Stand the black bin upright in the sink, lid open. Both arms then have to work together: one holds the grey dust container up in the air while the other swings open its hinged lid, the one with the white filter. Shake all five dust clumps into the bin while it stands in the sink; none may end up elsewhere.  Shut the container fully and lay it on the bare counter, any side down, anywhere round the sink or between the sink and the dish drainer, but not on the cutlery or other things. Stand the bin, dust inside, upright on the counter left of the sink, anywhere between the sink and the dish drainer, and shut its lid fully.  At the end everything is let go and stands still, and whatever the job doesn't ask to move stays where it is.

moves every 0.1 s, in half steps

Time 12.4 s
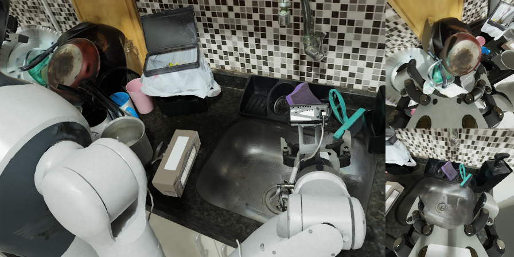C543 R540640375520530593598499480121e461662298 L348604492564558550560503420121e279619410

R486496518498500500500
R471492539494498501500
R457488555492496501500e507488475
R454486559492496499500e514482466
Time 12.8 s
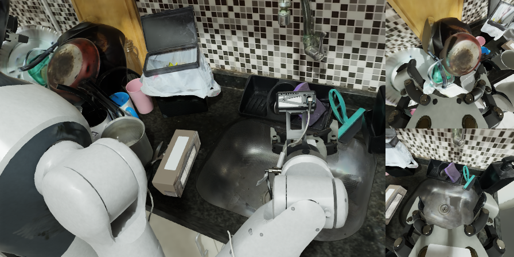C543 R534639383519534592598499480121e462662298 L348604492564558550560503420121e279619410

R451492556488494499500
R453490557490494501500
R452486559492494499500
R454484559492494499500e540482489
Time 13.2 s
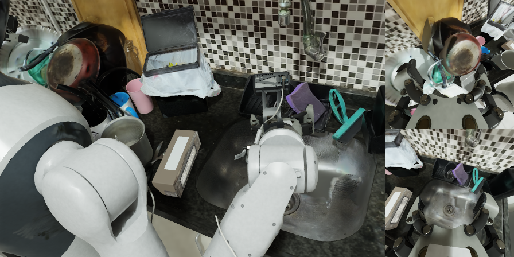C543 R525637395517540590598499482121e467660297 L348604492564558550560503420121e279619410

R452484559492494499500e548474484
R453490557488494499500
R452488559490494499500
R452484559492494499500
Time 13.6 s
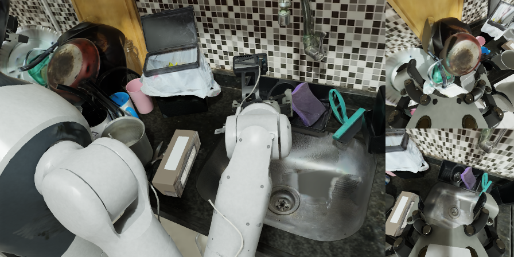C543 R516635406514547587599499485121e477656297 L348604492564558550560503420121e279619410

R452484559492496499500e569464513
R454484559490496499500e577454512
R455488557488494497500
R454484559490494497500
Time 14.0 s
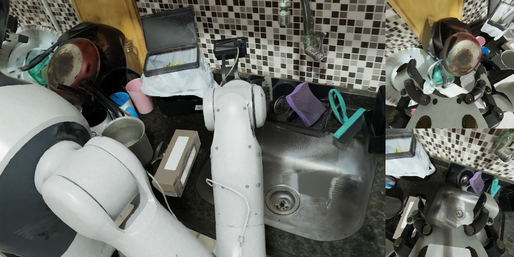C543 R508633416512552585599499486121e489650301 L348604492564558550560503420121e279619410

R457484557492494499500
R457482557492494499500e567448549
R456484559492496499500e564444554
R461484556490496497500
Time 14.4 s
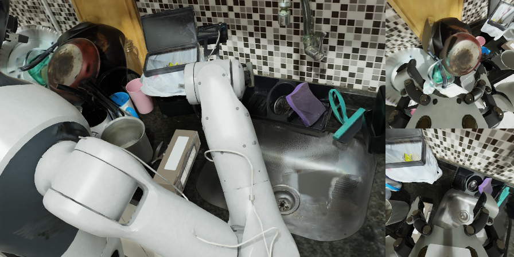C543 R498631429509558581599499489121e502640314 L348604492564558550560503420121e279619410

R461484558492496497500
R456480563494496499500
R454482563494496501500e524462584
R456482565494494501489e523454577
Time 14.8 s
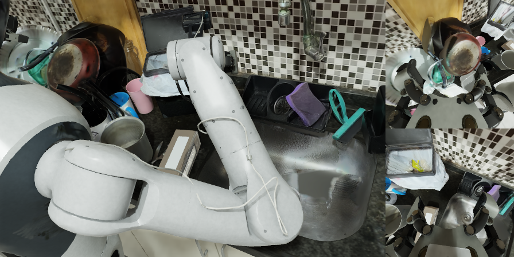C543 R490629441507563577600499492119e506636331 L348604492564558550560503420121e279619410

R466488564492496499489
R466490564492496501493
R463494568492496501469
R469496571492496501470e499456570
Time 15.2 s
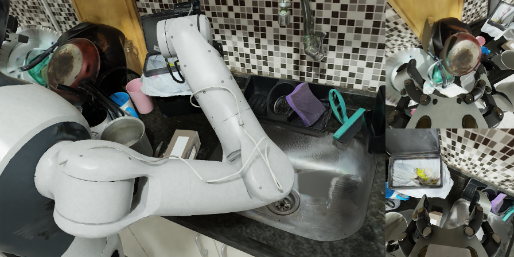C543 R483628454505568573600499494092e506631346 L348604492564558550560503420121e279619410

R472498565494496501482e503450559
R489496541
R488500533496498500469
R488502535494498501469e501468528
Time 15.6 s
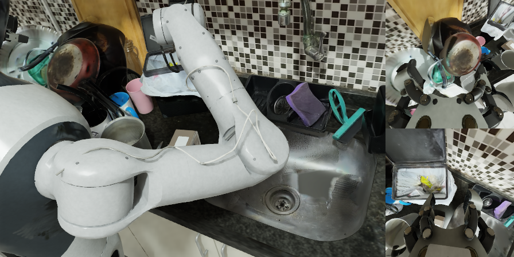C543 R480629463503571570600500496062e505624354 L348604492564558550560503420121e279619410

R488500533496498501481e503462525
R495498526
R495500522498500500500
R494502519
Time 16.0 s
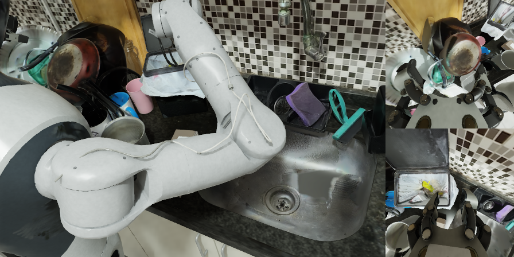C543 R479629468503572569600500496051e505619358 L348604492564558550560503420121e279619410

R494500515498498500500e505470509
R494500513e507466505
R504498513
R501500512498500500500
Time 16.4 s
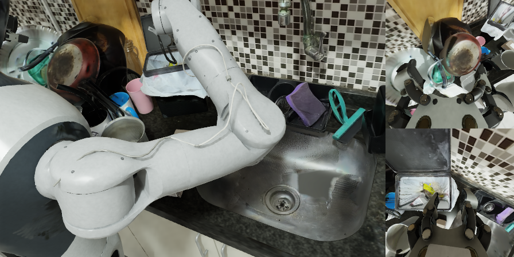C543 R478629471502573568600500497051e506615360 L348604492564558550560503420121e279619410

R497502510
R495500505e504482502
Re504484500
R506498499
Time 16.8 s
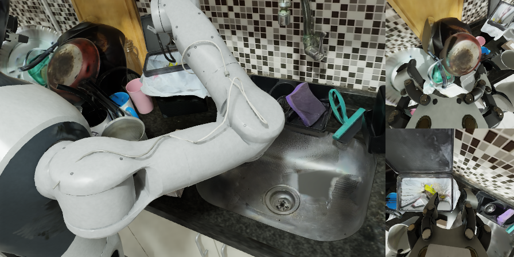C543 R477629472501573568600500498051e506614361 L348604492564558550560503420121e279619410

R504500499
hold
hold
hold
R501518506
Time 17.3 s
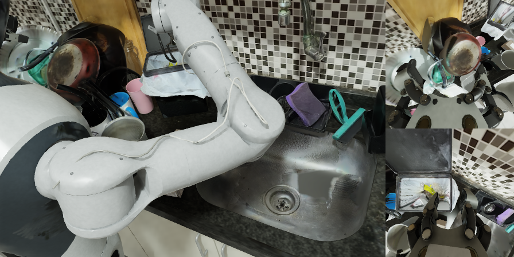C543 R478630472502573568600500497051e506614360 L348604492564558550560503420121e279619410

R501532510
R501530506
R497524506
R497524508e500498500
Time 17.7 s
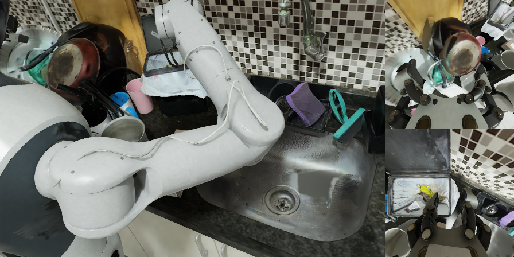C543 R478634473502573568600500497051e506616360 L348604492564558550560503420121e279619410

R497526508e500498500
R503520504
R503514504
R501516504
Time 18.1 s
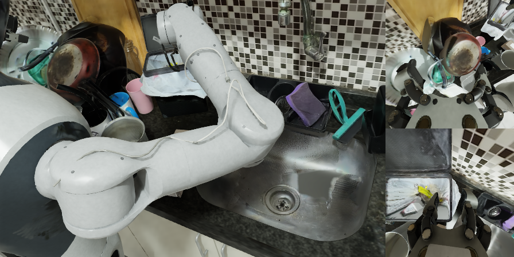C543 R478638474502573568600500497051e505616360 L348604492564558550560503420121e279619410

R501514504
R500514504
R498514504
R496510503
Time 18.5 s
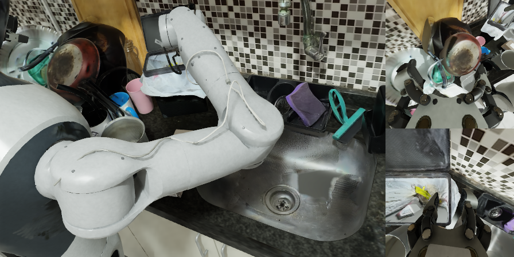C543 R478641475502573568600500497051e505617360 L348604492564558550560503420121e279619410

R496504501500500500460
R498502502500500498460
R498502502500500498463
R496500501500500500482
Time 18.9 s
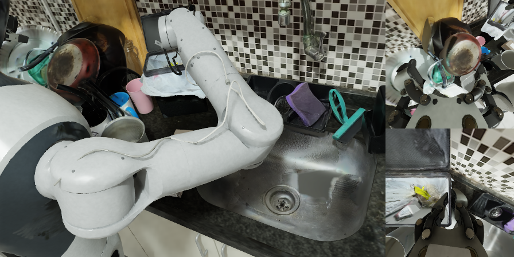C543 R478642475503573568600499497007e505617360 L348604492564558550560503420121e279619410

R496498501500500500495
R498498502500500500495
R500498502500500500495
hold
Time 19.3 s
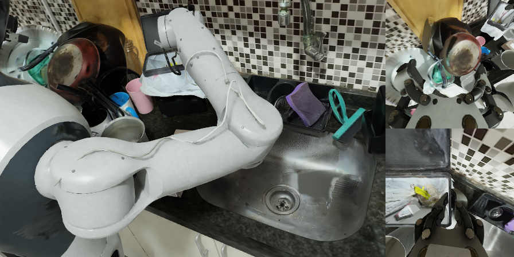C543 R478642475503574568600500497007e505617360 L348604492564558550560503420121e279619410

hold
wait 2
R498474498
R497448494
R498410488503500504495
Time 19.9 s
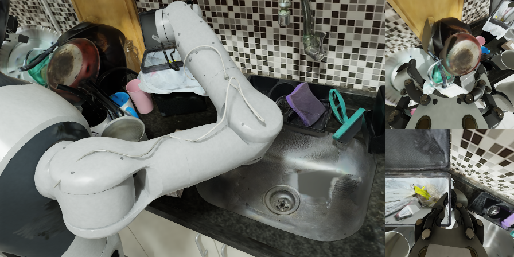C543 R478636473502575567600500497007e505614361 L348604492564558550560503420121e279619410

R498388480
R504422486
R506468499
hold
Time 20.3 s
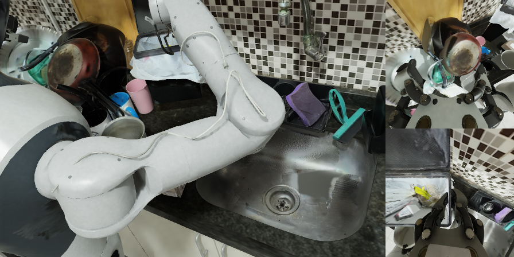C543 R477624471501573568600501497007e507609361 L348604492564558550560503420121e279619410

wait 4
R511494479
R519488458500502500495
R529486441500504500495
R532490435
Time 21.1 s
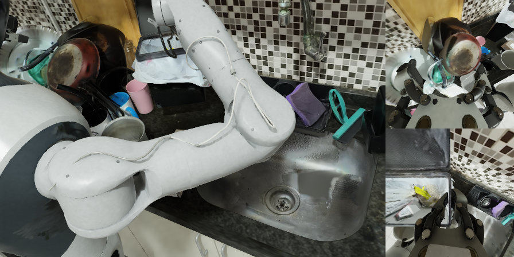C543 R481622463502574568600502496007e510609354 L348604492564558550560503420121e279619410

R534492436500504500495e531484431
R534494434e529480427
R541494432502506498495
R539496432
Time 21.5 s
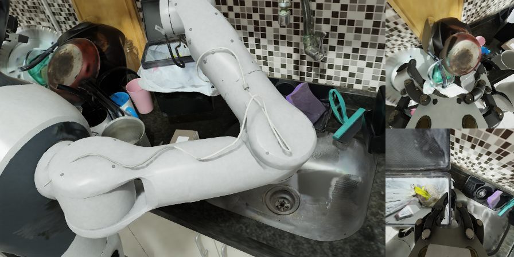C543 R487622449503574568600502494007e515607339 L348604492564558550560503420121e279619410

R536498434
R536498434500504500495
R539500432
R537500432500504498495e502482416
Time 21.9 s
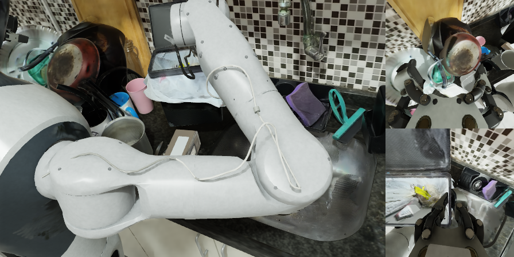C543 R494622436503574568600503492007e517607324 L348604492564558550560503420121e279619410

R537500432500506498495e497480413
R539498432500506498495
R539498432
R539500432
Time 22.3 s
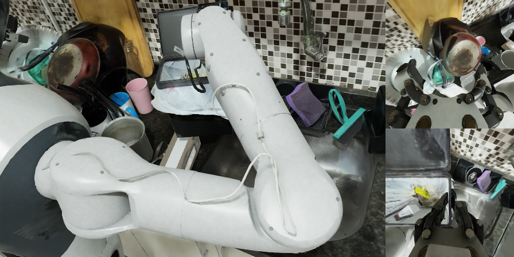C543 R500621423504574568600503491007e515603307 L348604492564558550560503420121e279619410

R539500430500506498495
R541500431500508498495
R539502430498506498495
R539504430498506500495
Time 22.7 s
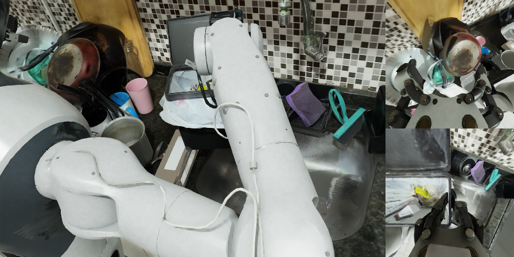C543 R507621409506573568599502488007e508598290 L348604492564558550560503420121e279619410

R540512434500508500495
R544520435500510500495
R540524440498510500495
R540538453498514500495
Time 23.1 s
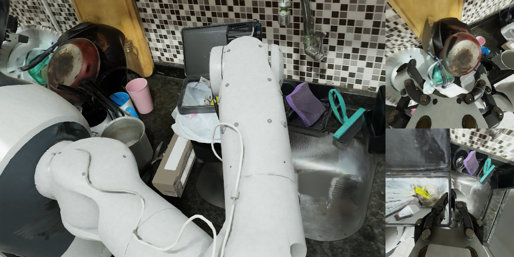C543 R515625398511573568598502482007e499592277 L348604492564558550560503420121e279619410

R539554464498516500495e466468468
R536560468498514500495e473470476
R533566474496514501495
R533570480498516502495
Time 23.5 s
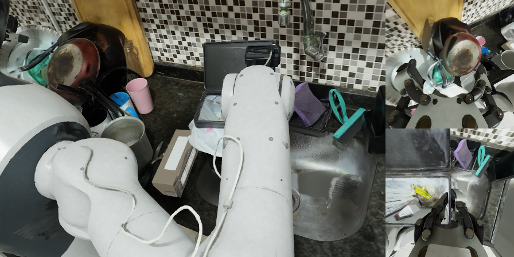C543 R522636393518573566596502472007e494587273 L348604492564558550560503420121e279619410

R530570484498516502495
R529570481498518502495
R528570483498518502495
R526572483498518502495
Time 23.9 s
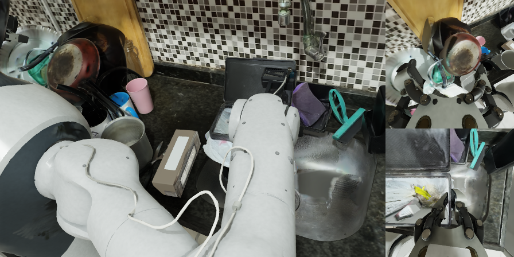C543 R529650390527573563591502459007e494587273 L348604492564558550560503420121e279619410

R524572485498520502495
R520572484498520502495
R518572484500520502495
R516572484500520502495
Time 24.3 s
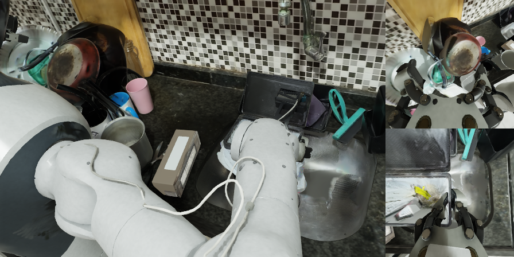C543 R535663386536573558584502445007e497588276 L348604492564558550560503420121e279619410

R514568486498518502495
R507556489498516502495
R505544493500512502495
R500526498
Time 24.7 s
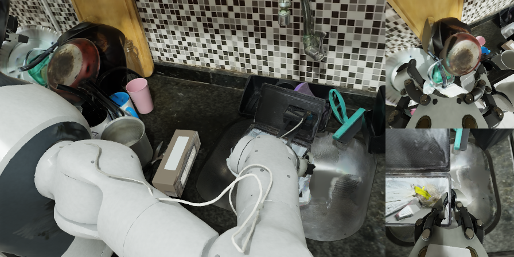C543 R537673384542573554577502437007e500591279 L348604492564558550560503420121e279619410

R500524500
R500524500500502500495
R498524500
R498520502
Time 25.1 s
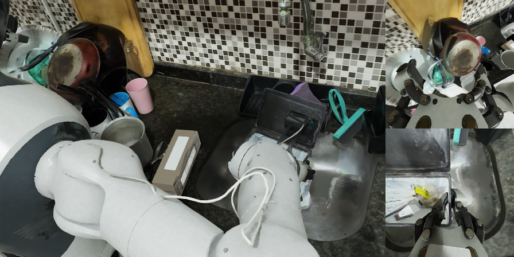C543 R537677383542573553577502436007e501592280 L348604492564558550560503420121e279619410

R500516500
R500516500500502500495
R498514502
R496516501
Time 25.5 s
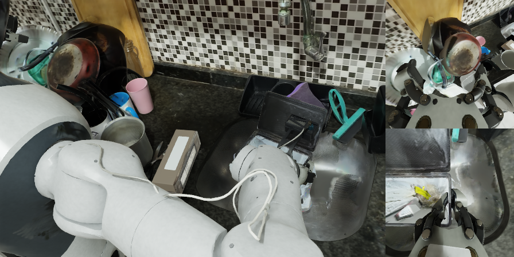C543 R538680383543573553576502435007e502593281 L348604492564558550560503420121e279619410

R498512500
R498508500
R498502502
R498502504
R498500504
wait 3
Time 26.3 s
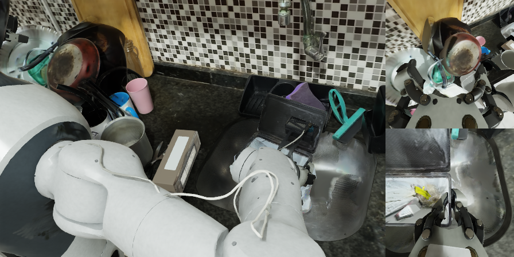C543 R538681383543574552576502435007e503594281 L348604492564558550560503420121e279619410

R498500502500500500537
R498500502500500500537
R500502498500500500527
R500502496498500500508
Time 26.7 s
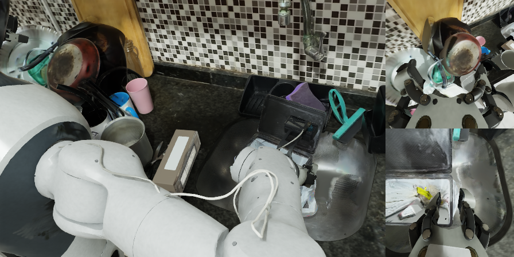C543 R537681384543573553576502435041e503594282 L348604492564558550560503420121e279619410

R500502496
hold
hold
R495478491 L522494489495502495500
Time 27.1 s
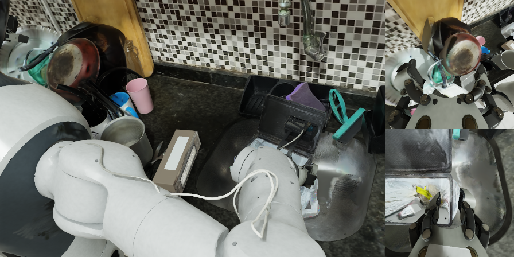C543 R537681384543574553576502435042e503594282 L348604492564558550560503420121e279619410

R490454485 L543486479489502491500
R481438488500500502500 L560482471485504488500
R473434491500498502500 L564480468486506486500
R471432492500496502500 L565482466486506486500
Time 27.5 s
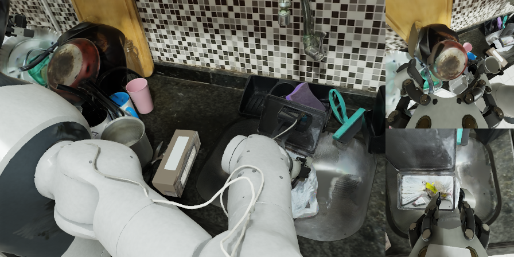C543 R532669381541575552577503436042e498589276 L360601486571556542558487420121e279616413

R457454507497492508513 L563484465485504488500e495474509
R444472525495488511513 L565486466485506488500e495472511
R435482536494486515508 L562490467483506488500
R460488527497492510500 L537498480491504493500
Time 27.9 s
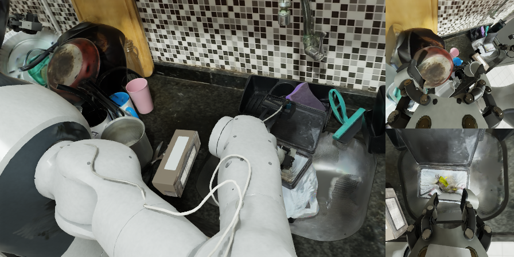C543 R522664385531580551581507441055e498589276 L372598480577553534554473420121e278612415

R460488527497492508510 L539502479491504493500
R444490529494488513510 L556504471485502488500
R431486540496484516506 L567506464483504488500
R458490527499490508500 L539506477491504495500
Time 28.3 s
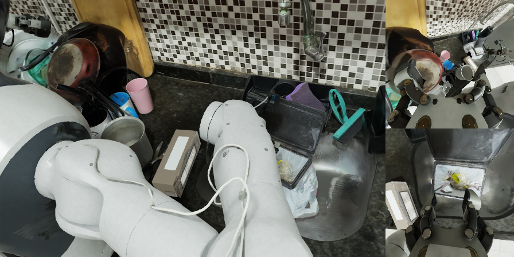C543 R512662390520584550584512447064e502592280 L382598475582550528550462422121e278610416

R458490527497490510511 L537512478493504495495
R444490529492488513511 L554514472487504488495
R435484540496486516506 L563520463483506488500
R458488527499492510500 L537516476489504495500
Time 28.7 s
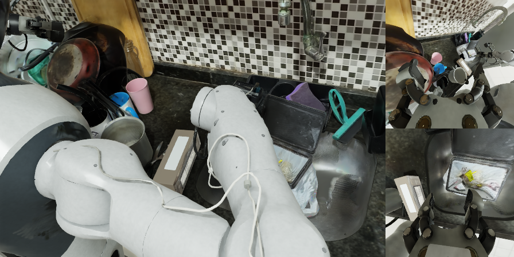C543 R501661395509587548586517453075e506597286 L391600470586546522545452425116e279609418

R461490525497492508510 L537520476491504495493
R444490531494488513510 L552524474487504488493
R433486540494484515507 L561532463483504490500
R458490527497490510500 L537522476491502495500
